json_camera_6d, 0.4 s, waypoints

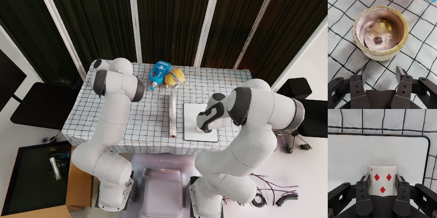R 278 124 1211, -2 57 82, -3 82 -57, 43. L -288 -170 1394, 34 32 88, 51 72 -46, 52. Camera 1108, 2 -54 -84
{"right": {"position": [0.278, 0.124, 1.211], "rotation": [0.999, 0.039, -0.002, -0.033, 0.820, -0.571], "gripper": 0.043}, "left": {"position": [-0.288, -0.170, 1.394], "rotation": [0.788, -0.610, -0.085, 0.511, 0.724, -0.464], "gripper": 0.052}}

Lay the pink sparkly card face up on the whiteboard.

{"right": {"position": [0.275, 0.111, 1.219], "rotation": [0.999, 0.046, -0.007, -0.042, 0.839, -0.542], "gripper": 0.033}, "left": {"position": [-0.288, -0.170, 1.390], "rotation": [0.787, -0.611, -0.087, 0.511, 0.724, -0.464], "gripper": 0.052}}
